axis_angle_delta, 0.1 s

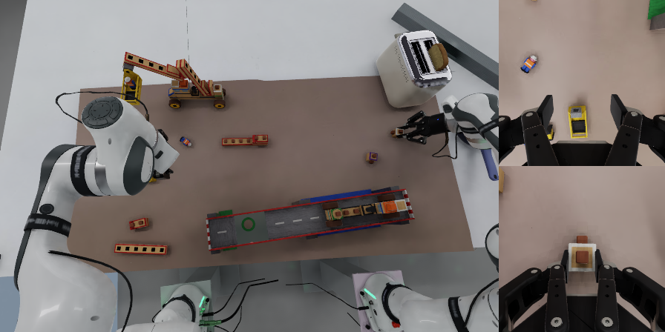R 650 -523 28, 11 48 -87, 98 -21 1, 32. L 517 379 226, 0 0 -100, -100 -7 0, 68. Camera 324 140 934, 23 -2 -97, -5 -100 1

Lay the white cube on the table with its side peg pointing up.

right position: -0.1 0.0 0.5; rotation: -0.62 0.54 0.56 0.2; gripper: 0.0
left position: 0.0 0.0 0.0; rotation: -0.31 0.29 0.90 0.1; gripper: 6.8
